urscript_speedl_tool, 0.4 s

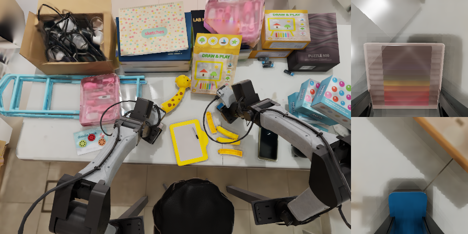R 207 774 236, -26 92 28, 76 1 65, 23. L -106 775 148, 11 98 16, 83 0 -56, 62. Camera 789, 0 97 25, 100 0 0

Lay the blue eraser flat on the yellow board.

speedl(in_tool([0.031, 0.000, -0.072, -0.06, 0.02, 0.12]), a=5) # right
rq_move(222) # right
speedl(in_tool([-0.036, 0.020, -0.033, 0.00, 0.00, 0.00]), a=5) # left
rq_move(141) # left
